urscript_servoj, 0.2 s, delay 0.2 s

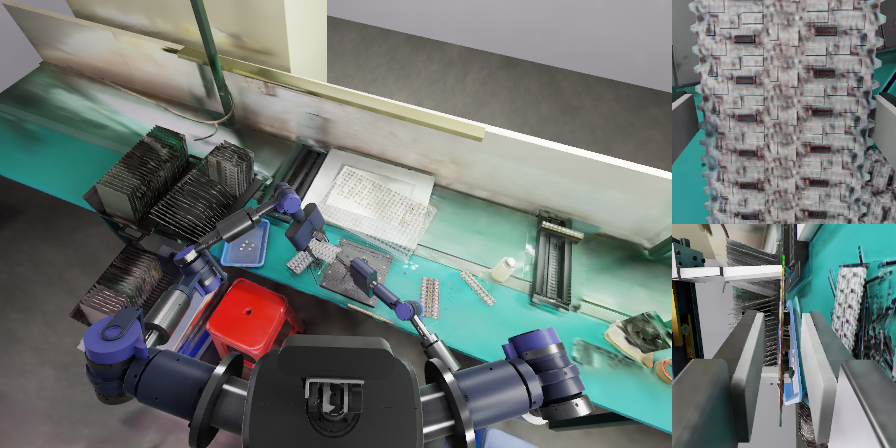R joints 97 -86 -106 -87 54 17 39, 489 -15 107, 71 68 -17, -9 -16 -98, 16. L joints 28 80 -36 -64 -72 85 63, 532 63 97, -15 -38 -91, -86 50 -7, 76. Camera -119 6 1272, 54 0 -84, 3 -100 2
servoj([1.6999, -1.5061, -1.8472, -1.5162, 0.9444, 0.3040, 0.6827]) # right
rq_move(210) # right
servoj([0.4903, 1.3968, -0.6264, -1.1132, -1.2549, 1.4909, 1.1040]) # left
rq_move(41) # left

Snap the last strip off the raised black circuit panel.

servoj([1.6934, -1.5213, -1.8361, -1.5182, 0.9238, 0.3076, 0.6856]) # right
rq_move(255) # right
servoj([0.4896, 1.3958, -0.6262, -1.1130, -1.2545, 1.4905, 1.1037]) # left
rq_move(79) # left
